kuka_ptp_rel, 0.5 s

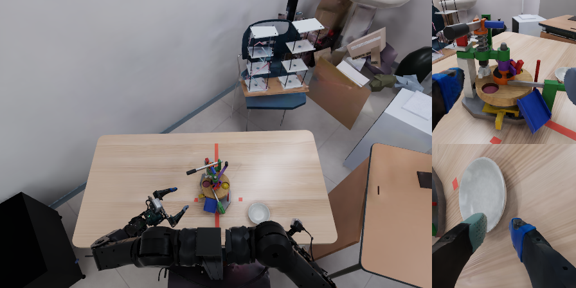R joints -42 42 -8 80 89 22 1, 154 -247 55, 74 26 -62, -34 -64 -68, 23. L joints -3 -62 54 78 -27 -22 -62, 235 139 204, 54 -84 6, -84 -54 -1, 83. Camera -131 -18 1224, 52 1 -86, -2 -100 -2

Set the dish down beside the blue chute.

R: PTP_REL {A1 0.12, A2 -5.87, A3 6.26, A4 -0.90, A5 -3.07, A6 -0.20, A7 -5.65}
R: GRIP(21.3)
L: GRIP(84.0)
